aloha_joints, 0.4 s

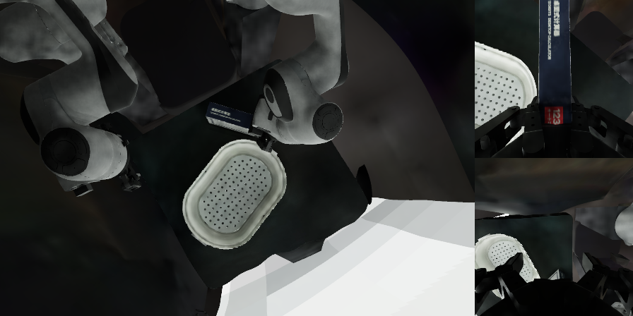R joints 1 -40 0 -154 2 113 45, 331 -240 293, -2 2 -100, -100 0 2, 85. L joints -22 2 4 -144 -26 134 91, 388 73 118, -23 -25 -94, -72 69 -1, 31. Camera 485 -47 1252, -5 2 -100, 45 89 0
[-0.377, 0.031, 0.077, -2.510, -0.449, 2.335, 1.587, 0.37, 0.016, -0.694, 0.009, -2.679, 0.029, 1.970, 0.790, 1.00]

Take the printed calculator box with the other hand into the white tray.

[-0.357, -0.169, 0.076, -2.529, -0.429, 2.239, 1.278, 0.00, 0.104, -0.538, 0.041, -2.558, 0.223, 2.036, 0.874, 1.00]
